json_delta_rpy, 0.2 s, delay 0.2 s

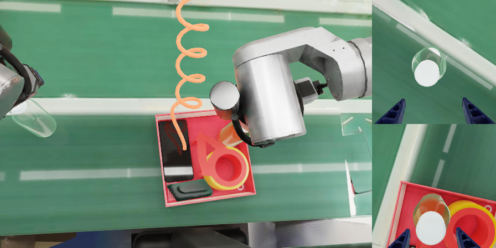R 291 -43 213, 12 -36 -93, -94 -33 1, 46. L 323 419 256, 23 16 -96, 57 -82 0, 59. Camera 146 200 833, 22 -15 -96, -4 -99 14

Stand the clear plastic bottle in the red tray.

{"right": {"position": {"x": -0.6, "y": 0.2, "z": -1.3}, "rotation": {"roll": 0.1, "pitch": 0.1, "yaw": -0.1}}, "left": {"grip": 0.58}}
